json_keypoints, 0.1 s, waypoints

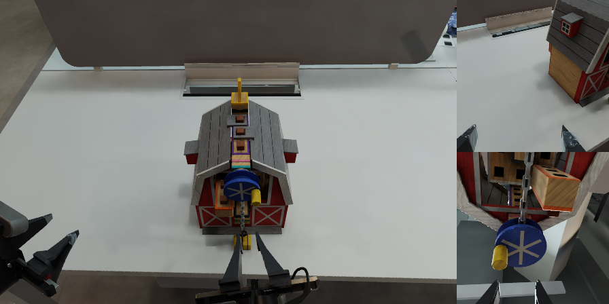R 227 -11 219, 99 12 10, -11 99 -13, 25. L 245 296 216, 84 -45 -30, -47 -88 0, 60. Camera -1 -1 701, 64 4 -77, 2 -100 -3
{"right": {"points": [108.3, -25.7, 206.8, 229.3, -33.0, 221.4, 224.3, 11.3, 215.8]}, "left": {"points": [143.9, 350.6, 252.8, 225.7, 261.3, 216.2, 263.5, 331.6, 216.3]}}

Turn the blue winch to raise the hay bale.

{"right": {"points": [110.6, -28.9, 201.8, 231.8, -35.4, 214.1, 226.1, 8.0, 214.8]}, "left": {"points": [144.4, 349.7, 253.4, 226.4, 260.8, 216.1, 264.0, 331.5, 216.4]}}
